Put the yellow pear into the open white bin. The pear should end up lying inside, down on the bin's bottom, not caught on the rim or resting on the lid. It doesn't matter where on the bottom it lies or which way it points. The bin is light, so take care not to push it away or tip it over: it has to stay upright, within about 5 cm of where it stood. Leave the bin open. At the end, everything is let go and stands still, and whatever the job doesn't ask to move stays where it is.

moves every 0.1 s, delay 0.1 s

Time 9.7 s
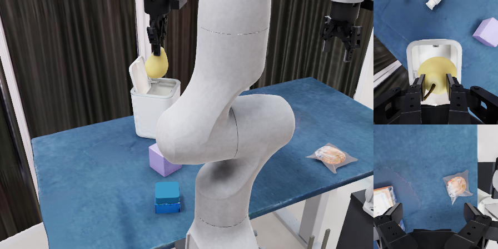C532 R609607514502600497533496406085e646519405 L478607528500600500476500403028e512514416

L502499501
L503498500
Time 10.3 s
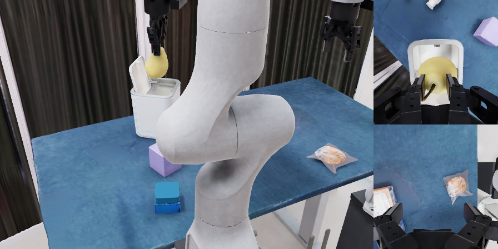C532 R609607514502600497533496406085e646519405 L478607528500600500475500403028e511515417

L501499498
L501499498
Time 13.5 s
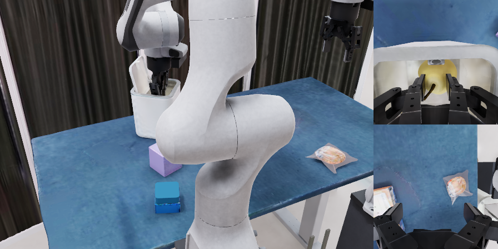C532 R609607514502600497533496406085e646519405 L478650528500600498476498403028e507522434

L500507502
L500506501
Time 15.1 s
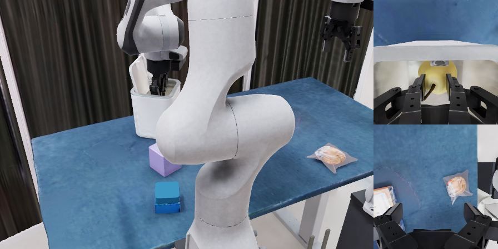C532 R609607514502600497533496406085e646519405 L478652529500600500477500403030e506523435

hold
hold
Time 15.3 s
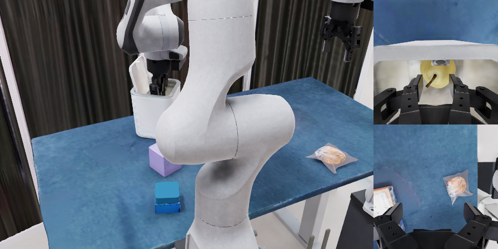C532 R609607514502600497533496406085e646519405 L478652529500600500477500403035e506523435

hold
hold
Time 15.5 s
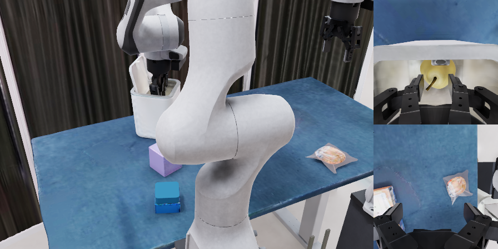C532 R609607514502600497533496406085e646519405 L478652529500600500477500403035e506523435

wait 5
L500495499
L500492499
L500483499
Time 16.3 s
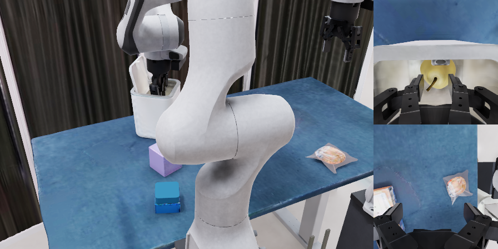C532 R609607514502600497533496406085e646519405 L478652529500600500477500403035e506523435

L500476498
L501465498
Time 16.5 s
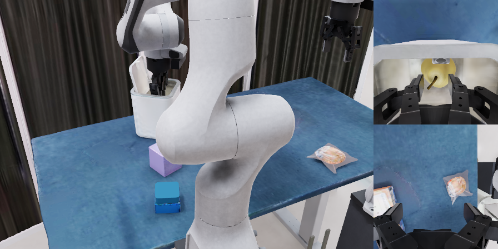C532 R609607514502600497533496406085e646519405 L478650529500600500477500403035e506522434

L500457498
L500445498
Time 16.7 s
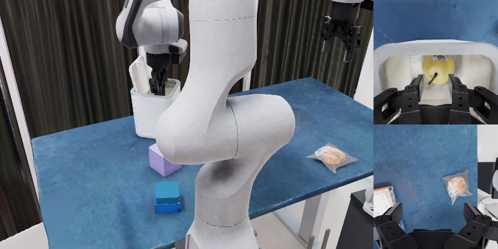C532 R609607514502600497533496406085e646519405 L478644529500600500477500403035e507520431

L500436498
L500432498500500500540
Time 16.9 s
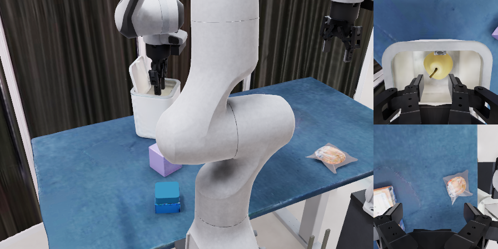C532 R609607514502600497533496406085e646519405 L478635529500600500477500403035e508518427

L500431498500500500540
L500441497500500500540
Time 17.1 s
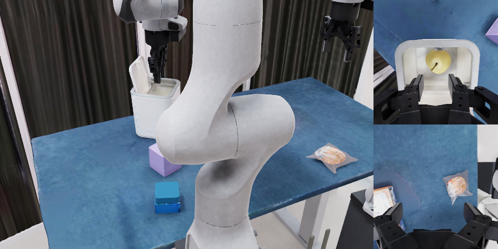C532 R609607514502600497533496406085e646519405 L478627529500600500477500403042e509517424

L500451498499500500537
L499468498499500500524
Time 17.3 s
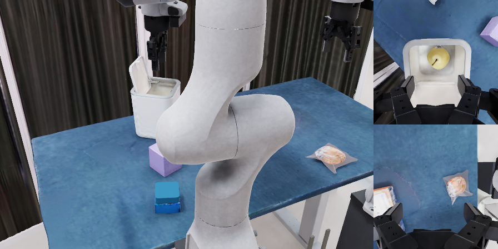C532 R609607514502600497533496406085e646519405 L478617529500600501477501403067e511516420

L499480499499500500511
L499492500
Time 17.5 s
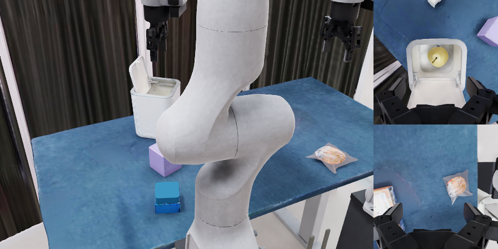C532 R609607514502600497533496406085e646519405 L478610529500600501477501403085e511515417

L499498499
hold
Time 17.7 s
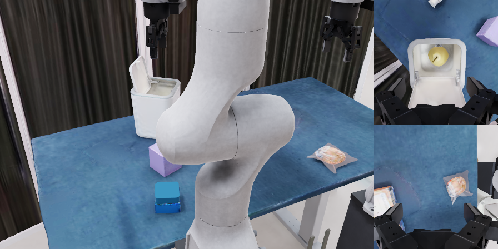C532 R609607514502600497533496406085e646519405 L478610529500600501477501403085e511515417

hold
hold
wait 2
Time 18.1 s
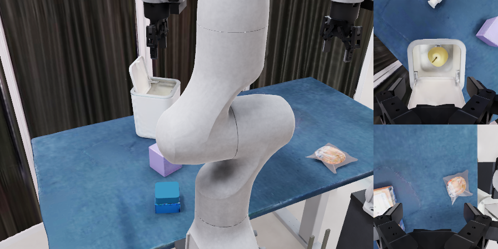C532 R609607514502600497533496406085e646519405 L478610529500600501477501403085e511515417

hold
L498500501
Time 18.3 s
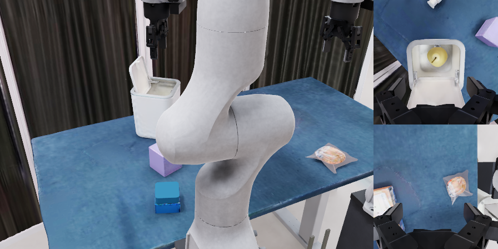C532 R609607514502600497533496406085e646519405 L478610528500600500477500403085e511515417

L499501501
L499501502
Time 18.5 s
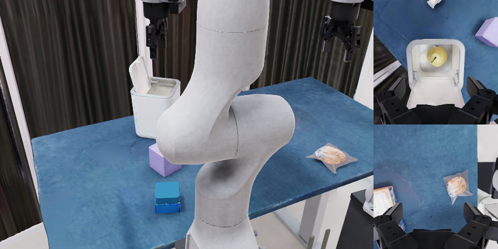C532 R609607514502600497533496406085e646519405 L478610528500600500477500403085e511515417

L499501501
L499501501
L499501501
L499501501
L499501501
L499501501
L499502501
L499501501
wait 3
